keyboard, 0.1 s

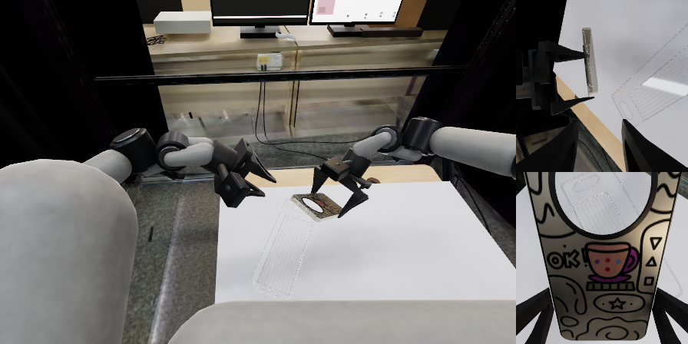R 165 483 370, -47 80 -38, -64 -2 76, 79. L 17 390 341, 78 62 -4, -59 73 -33, 35. Base. Camera 665, 0 72 70, 100 0 0

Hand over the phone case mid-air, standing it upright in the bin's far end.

R> a1 w2 e1 x7 L> d1 w1 l1
